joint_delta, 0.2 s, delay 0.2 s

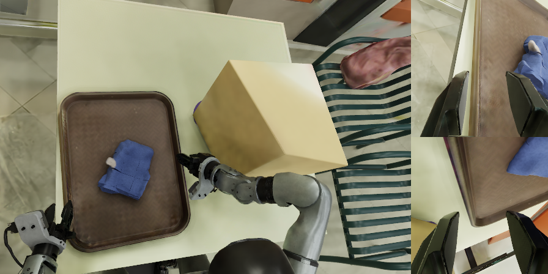R joints -113 -43 134 -15 -21 25 11, 326 -43 78, 51 35 -79, -5 92 38, 41. L joints 7 10 51 -34 -33 68 -35, 204 260 65, 85 -18 -50, 10 -87 48, 34. Camera 136 212 870, 28 -36 -89, -6 -93 35

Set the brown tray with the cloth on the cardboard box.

R505483526477484503472501 L500500500500500500500499
